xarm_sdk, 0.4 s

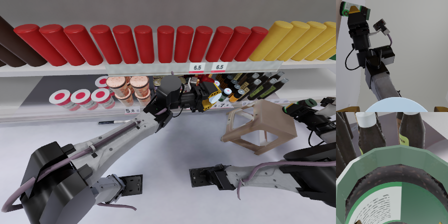R 266 -674 197, 89 -32 -32, -36 -93 -8, 44. L 278 -192 303, 4 -100 6, 15 6 99, 45. Camera 77 11 572, 48 -8 -87, -9 -100 4
right.set_servo_cartesian([266.4, -673.5, 196.8, -165.5, -70.9, -34.9])
right.set_gripper_position(397)
left.set_servo_cartesian([278.4, -191.8, 303.0, 86.7, 8.6, 2.0])
left.set_gripper_position(402)

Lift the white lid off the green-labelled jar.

right.set_servo_cartesian([265.4, -673.5, 196.8, -165.5, -70.9, -34.9])
right.set_gripper_position(633)
left.set_gripper_position(303)
